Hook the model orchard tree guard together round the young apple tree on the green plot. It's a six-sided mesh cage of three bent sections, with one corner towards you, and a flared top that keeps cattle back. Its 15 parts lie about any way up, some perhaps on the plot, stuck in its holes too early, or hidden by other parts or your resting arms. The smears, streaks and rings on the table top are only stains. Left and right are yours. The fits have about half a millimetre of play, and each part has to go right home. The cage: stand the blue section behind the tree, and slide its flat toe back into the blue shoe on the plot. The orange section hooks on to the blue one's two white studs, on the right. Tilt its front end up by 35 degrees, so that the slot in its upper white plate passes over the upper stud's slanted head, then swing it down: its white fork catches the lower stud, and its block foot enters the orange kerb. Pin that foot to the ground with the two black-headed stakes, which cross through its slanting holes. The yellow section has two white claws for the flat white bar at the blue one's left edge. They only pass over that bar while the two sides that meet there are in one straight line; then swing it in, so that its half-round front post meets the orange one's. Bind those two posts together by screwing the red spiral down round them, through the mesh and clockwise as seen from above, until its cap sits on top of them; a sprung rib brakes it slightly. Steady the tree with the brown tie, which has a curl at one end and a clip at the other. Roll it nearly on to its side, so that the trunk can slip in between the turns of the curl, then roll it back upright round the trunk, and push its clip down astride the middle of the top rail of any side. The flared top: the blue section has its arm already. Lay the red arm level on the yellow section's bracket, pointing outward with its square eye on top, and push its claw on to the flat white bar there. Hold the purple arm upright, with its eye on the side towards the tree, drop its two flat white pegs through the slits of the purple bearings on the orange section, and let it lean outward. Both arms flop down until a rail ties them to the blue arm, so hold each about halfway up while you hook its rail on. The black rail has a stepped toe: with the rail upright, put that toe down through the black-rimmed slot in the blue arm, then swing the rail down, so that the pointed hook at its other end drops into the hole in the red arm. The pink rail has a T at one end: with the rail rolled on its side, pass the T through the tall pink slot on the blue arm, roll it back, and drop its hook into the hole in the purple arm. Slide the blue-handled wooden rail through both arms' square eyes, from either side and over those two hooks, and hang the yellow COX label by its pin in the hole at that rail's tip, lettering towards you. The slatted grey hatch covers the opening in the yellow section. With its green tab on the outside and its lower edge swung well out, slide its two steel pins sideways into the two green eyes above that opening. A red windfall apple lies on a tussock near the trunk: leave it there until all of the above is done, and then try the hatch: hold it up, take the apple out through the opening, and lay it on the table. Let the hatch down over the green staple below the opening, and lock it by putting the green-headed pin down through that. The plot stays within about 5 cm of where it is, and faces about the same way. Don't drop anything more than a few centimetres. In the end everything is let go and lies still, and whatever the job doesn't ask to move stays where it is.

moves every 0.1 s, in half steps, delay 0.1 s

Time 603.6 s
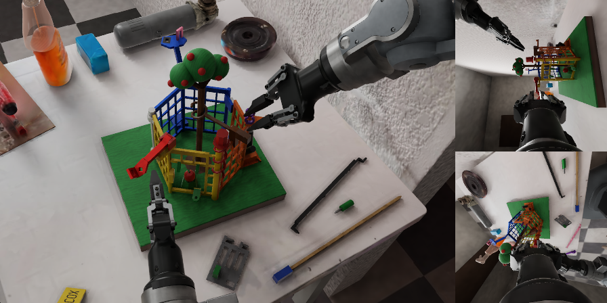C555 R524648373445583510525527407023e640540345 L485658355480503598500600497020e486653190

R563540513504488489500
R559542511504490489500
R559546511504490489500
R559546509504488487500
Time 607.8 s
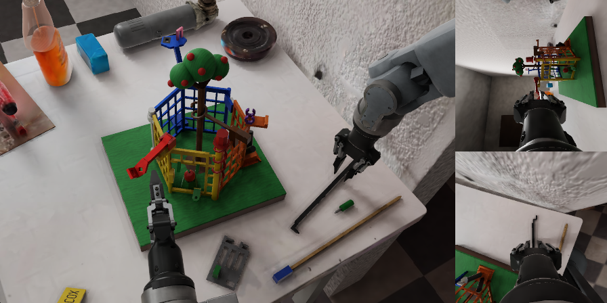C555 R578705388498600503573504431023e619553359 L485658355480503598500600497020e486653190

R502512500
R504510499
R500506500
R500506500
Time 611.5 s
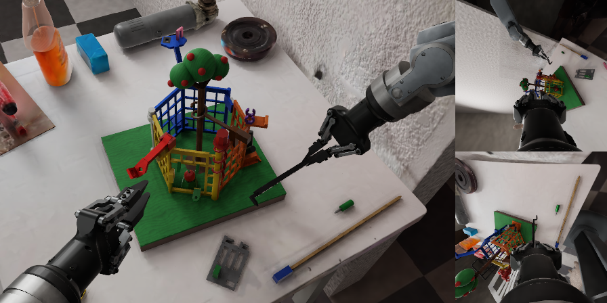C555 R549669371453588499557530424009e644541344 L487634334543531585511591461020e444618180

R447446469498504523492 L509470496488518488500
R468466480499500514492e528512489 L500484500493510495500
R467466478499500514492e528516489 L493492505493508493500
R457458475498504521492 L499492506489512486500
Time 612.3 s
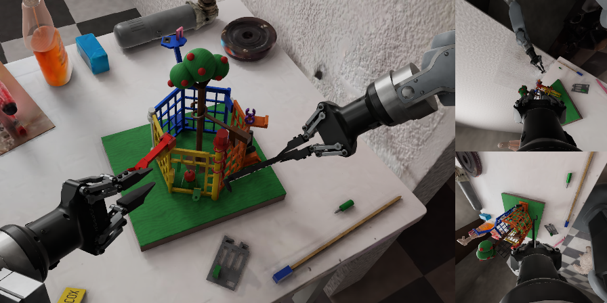C555 R534654363433574500544540420009e653545339 L489627335562532572519582447020e430607191

R449446465496502523492 L492488514485510484500
R469466477499500514492 L492498510490504492500
R469468477498502513492 L496500509488504492500
R458458473497504519492 L508496509483506487500e463410541
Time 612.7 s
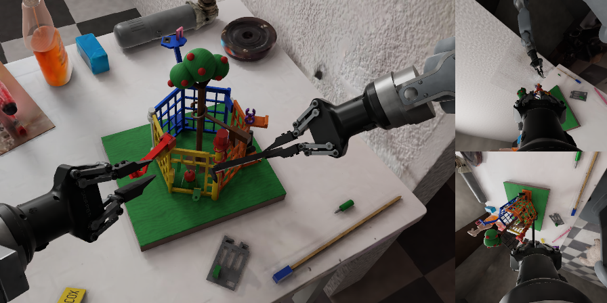C555 R525645358423564500536544418009e655547338 L490625337570532564524574437020e422593199

R451450464496502523492 L505492513483506487500
R471470475496500513492 L501500506488504492500
R490490488 L520514510486504492500
Re508510499 L550516517481504485500
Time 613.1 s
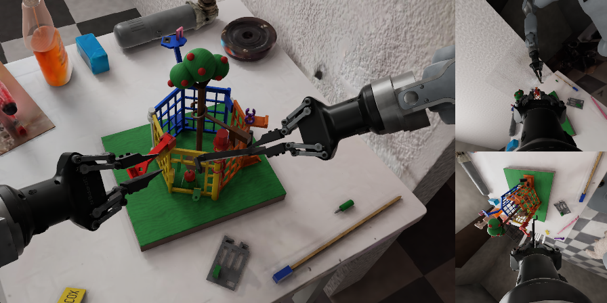C555 R520640354418558500532546417009e656549338 L494623340575530559529565430020e417571212

Re508510499 L555530512475506488500
L533520504486504492500e495486548
L524510508493502495500e495502529
L527510511491502494500
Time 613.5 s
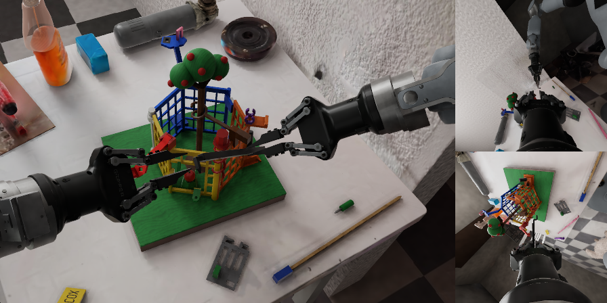C555 R520640354418558500532546417009e657550338 L501626341578531555531557424020e416556225

L528510509489504496500
L522506508493502495500e497502527
L517506505495502497500e497512515
L513508504493500497500
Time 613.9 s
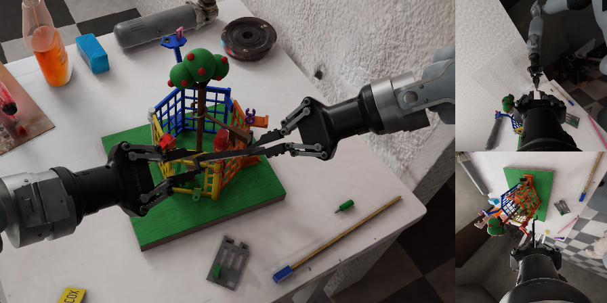C555 R520640354418558500532546417009e657550338 L506628342580531551531551420020e416555232

L511504506
L511504504496502499500
L513504502495502497500
L511504502e495514507
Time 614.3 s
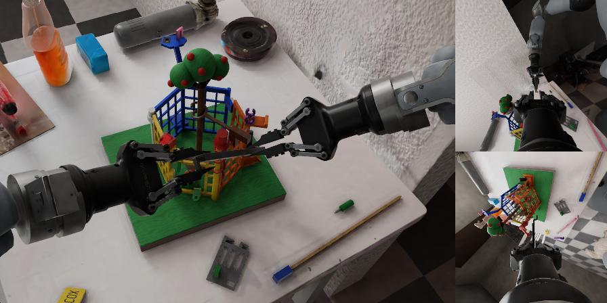C555 R520640354418558500532545417009e657550338 L508628343581532550531548418020e416555234

L509504502496500499500e494518503
L504502501
hold
hold
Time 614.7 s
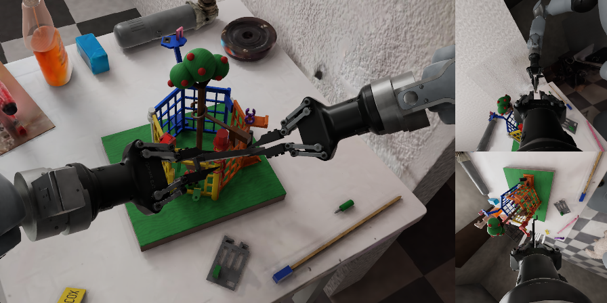C555 R520640354418558500532545417009e657550338 L509629343581532549532547418020e416556237

hold
L514508512
L526512522500500498500
L528510519
L521508514
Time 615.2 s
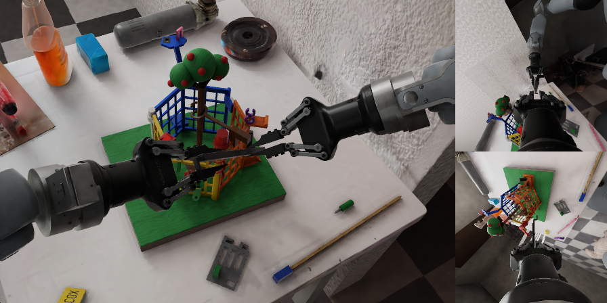C555 R520640354418558500532545417009e657550338 L514631347581532549532546417020e416556242

L519506513e500512520
L514506512e496516513
L512504508
L508504509
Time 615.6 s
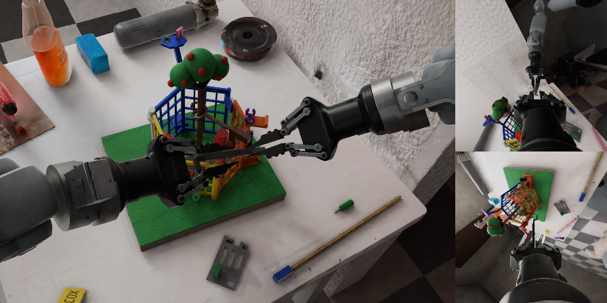C555 R520640354418558500532545417009e657550338 L516632348581531549532546417020e416557245

L509504506
L510504508
L509504506
L507502505
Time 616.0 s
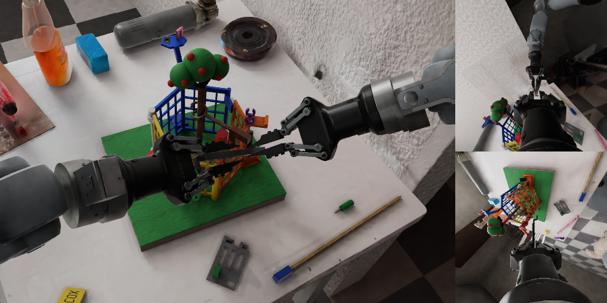C555 R520640354418558500532545417008e657550338 L519632350581531549532546417020e416558248

L505502505
L503500504500500500480e498512498
L500500502500500500480e497512494
L498500500500500500489
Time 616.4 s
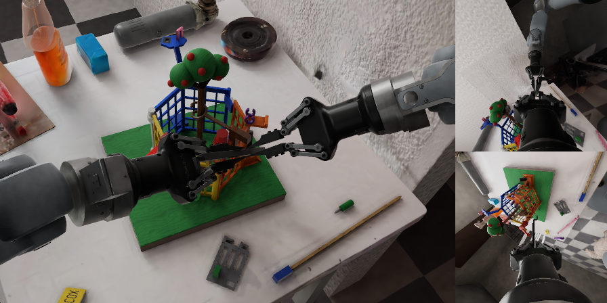C555 R520640354418558500533545417009e657550338 L519633350581531549532546417009e416558249

L498500500500500500492
L498500500500500500492
L498500500500500500492
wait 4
R500500502500502500514
R500500502500502500512
R502500500500500500510
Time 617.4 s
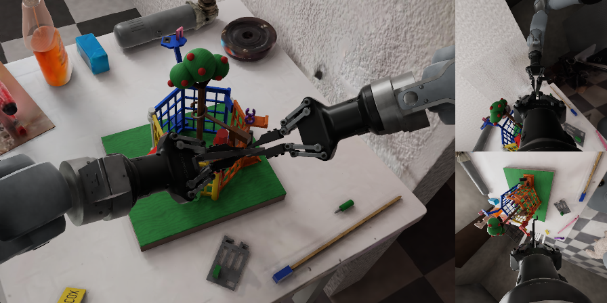C555 R520640354418558500532546417018e657550338 L519632350581531549532546417009e416559248

hold
hold
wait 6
R520486500
R541472501
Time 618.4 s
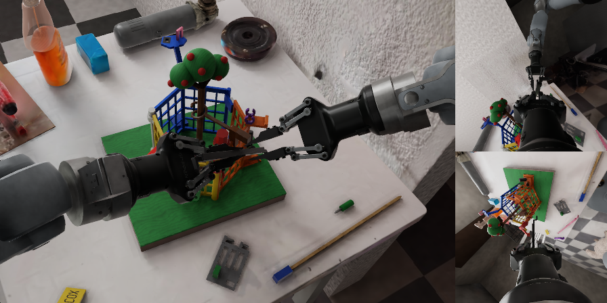C555 R522639354419558499533545417019e660551335 L519633350581531549532546417009e416559248

R548462505
R548462505
R527476505 L500478520499498506492
R507490505e517518485 L499456541496496513492
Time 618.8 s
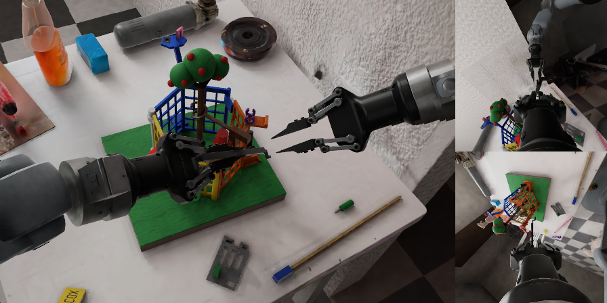C555 R530633354418557500532546417019e669554327 L518633351580534549532545417009e417557249

Re506510497 L501438551499496514492
L497442551499496516492
L495444552499496516492
L496440554499496516492e517464517
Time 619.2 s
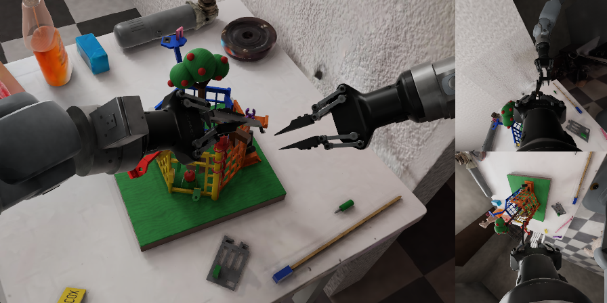C555 R530632354418558500532546417019e671556326 L519621361574544551529547417009e420548252

L488446557499496516492e518466521
L485446560499498516492
L481448562499496516492
R483492517502500491500 L479446565499496514492
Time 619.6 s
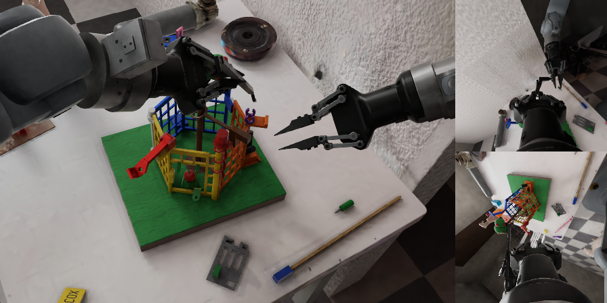C555 R530633355419559500533545417019e667552328 L516611373567555550525548416009e426540258

R466484537505500481500 L479448563499498514492
R457478551508498476500 L478448565501500514492
R455480553508498476500 L472460566499502516492
R453478555508500476500 L463472572497502517492
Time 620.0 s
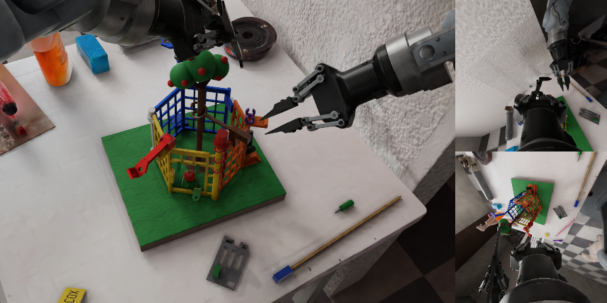C555 R522629363429571502540542418019e653540335 L512604384561563548518548414009e433533266

R457480553508500478500 L462476568497500517492
R457478551508500478500 L457492565497504515492
R457480551506500479500 L454506561494508513492e527512560
R453476553506500479500e413466522 L447514565492506514492
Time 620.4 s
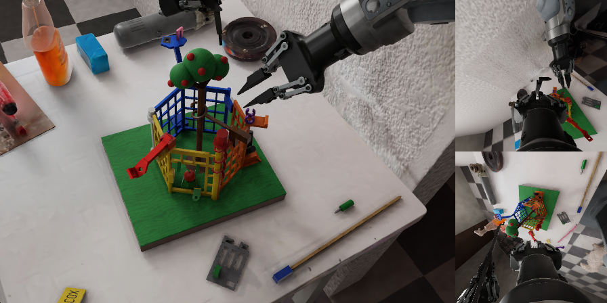C555 R514626371440580504546538420019e638530340 L506604394556571542509545411009e439532276

R455476555506500479500e410472521 L446514561494506511492
R451474554506500479500 L445516557496506509492
R457478551507500480500 L444522551497504507492
R470484536506500489500 L462512536499502504492
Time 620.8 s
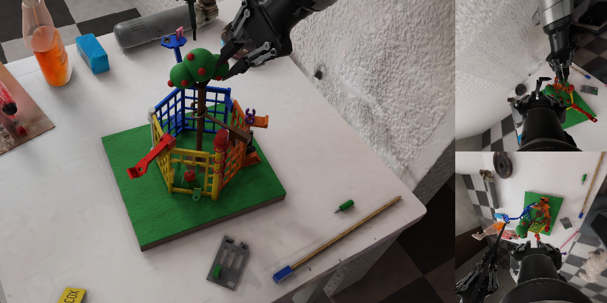C555 R506622380454588507553533422019e621524342 L496609404553577536501542409009e445536287

R477486531504502489500 L469508528498502502492
R478490526502502489500 L472510524496504503492
R474486525502500491500 L474512523
R482490522502500491500 L480506522500502502492
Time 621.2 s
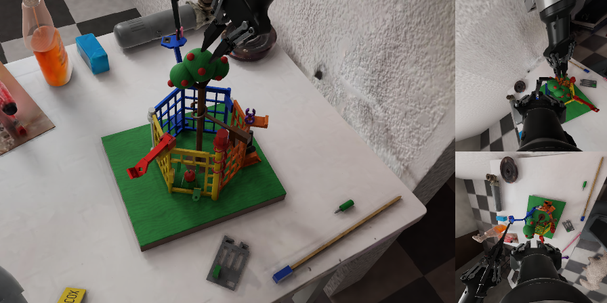C555 R502620385461592508555530422019e610522343 L491612408552579533498539408009e448541294

R483490519503500493500 L483504517
R487494517 L488504514498502500492
R490494514501500496500e487508508 L488502510
R492496512 L492500512
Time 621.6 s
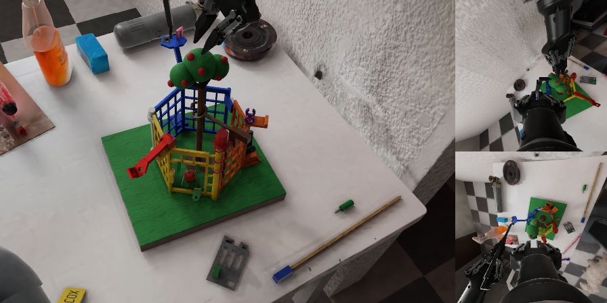C555 R500619388465593509556529422019e605522343 L488614410552580531496538408009e450544297

R487494508502500498500 L490500510500500502492
R492496510 L494502509
R492494510501500496500 L494502509
R495496507 L493502505
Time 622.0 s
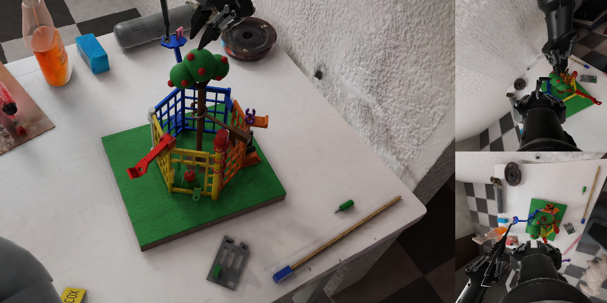C555 R498618389467594509557528423019e602523344 L487614412551580531496538408009e451545299

R497498507e501506504 Le499512504
Re505506505 Le499510504
hold
hold
